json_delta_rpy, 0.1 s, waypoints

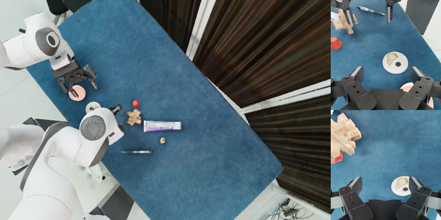R 350 108 87, 1 22 -98, -100 3 -1, 78. L 340 249 80, -16 -73 -66, -98 21 0, 78. Camera 495 -93 1048, 6 7 -100, 78 -62 0

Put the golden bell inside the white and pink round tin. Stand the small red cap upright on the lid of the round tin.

{"right": {"position": {"x": 14.4, "y": -44.9, "z": 18.8}, "rotation": {"roll": -0.9, "pitch": 0.7, "yaw": 0.2}, "grip": 0.81}, "left": {"position": {"x": 28.0, "y": -41.6, "z": -0.5}, "rotation": {"roll": 8.8, "pitch": -1.4, "yaw": -6.8}, "grip": 0.87}}
